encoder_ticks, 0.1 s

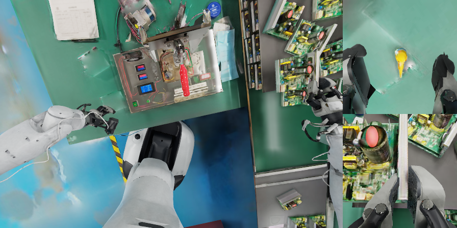R joints 10 -23 -24 -73 -2 -22 8, 603 -396 312, 76 41 -50, 47 -88 0, 8. L joints 66 -13 -28 -107 84 -44 -9, 219 326 85, -5 -30 -95, -98 18 0, 65. Camera 465 53 777, -21 -5 -98, 28 -96 -1
2157,1788,1778,1221,2020,1802,2134,8,2801,1900,1727,834,3009,1543,1949,65

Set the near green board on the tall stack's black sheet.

2158,1784,1780,1229,2026,1806,2140,0,2801,1900,1727,834,3009,1543,1949,66
